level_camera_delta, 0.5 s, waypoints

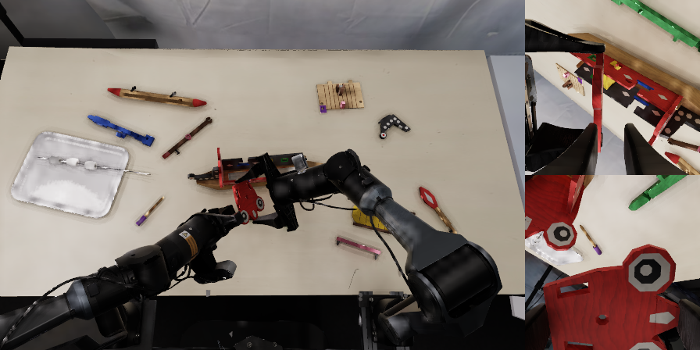R -9 772 228, -78 63 -5, 40 44 -80, 87. L -59 739 188, 46 67 58, -78 62 -8, 16. Camera 933, 2 94 34, 100 -2 0

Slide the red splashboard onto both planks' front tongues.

R500501500500500500459 L524515517503502500501
